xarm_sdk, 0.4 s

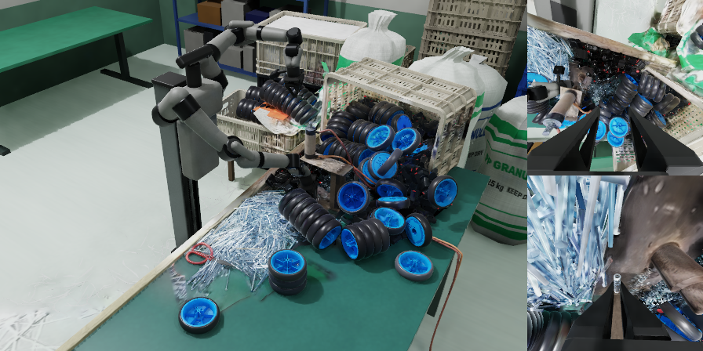R 445 210 43, 31 22 -93, -26 96 14, 9. L 232 392 424, 9 16 -98, -26 96 14, 44. Camera 1174 -1282 1287, -46 69 -56, 83 56 0
right.set_servo_cartesian([445.4, 210.3, 43.2, 171.3, 20.5, -168.0])
right.set_gripper_position(87)
left.set_servo_cartesian([231.6, 392.1, 424.3, 172.1, 7.4, -166.1])
left.set_gripper_position(414)

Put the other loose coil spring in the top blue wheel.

right.set_servo_cartesian([406.5, 163.2, 99.9, 169.9, 23.2, -165.6])
right.set_gripper_position(0)
left.set_servo_cartesian([231.6, 392.1, 424.3, 172.1, 7.3, -166.1])
left.set_gripper_position(419)
